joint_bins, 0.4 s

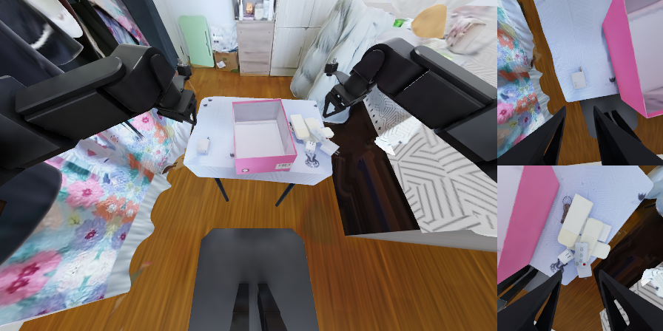R joints -60 46 58 -90 -69 -4 88, 610 -259 154, 16 10 -98, 54 -84 0, 56. L joints 65 -46 -70 113 66 47 -89, 549 209 171, 21 -6 -98, -26 -96 0, 42. Torso joints 120. Base. Camera 220 24 472, 49 0 -87, 0 -100 0

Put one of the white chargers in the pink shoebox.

128 128 128 128 128 128 128 143 128 128 128 128 128 128 128 107 128 145 127 129
